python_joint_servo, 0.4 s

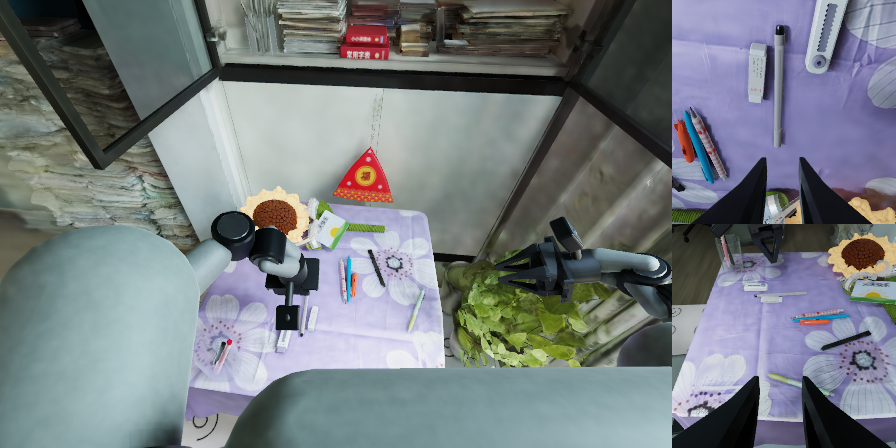R joints 34 58 33 -118 36 -3 -85, 386 -252 227, 15 91 -38, 99 -16 0, 26. L joints -4 45 -21 -121 -71 -59 -75, 422 142 114, 18 -1 -98, 2 100 -1, 20. Torso joints 480. Base. Camera 63 62 692, 70 -1 -72, -1 -100 0
right.servo_j([0.592, 1.016, 0.584, -2.065, 0.626, -0.057, -1.482])
right.gripper.move(0.026)
left.servo_j([-0.066, 0.790, -0.375, -2.113, -1.233, -1.027, -1.315])
left.gripper.move(0.020)
torso.move(0.480)
base.move(0.000, 0.000, 0.000)

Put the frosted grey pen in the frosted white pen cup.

left.servo_j([-0.052, 0.762, -0.381, -2.105, -1.310, -1.053, -1.280])
left.gripper.move(0.021)
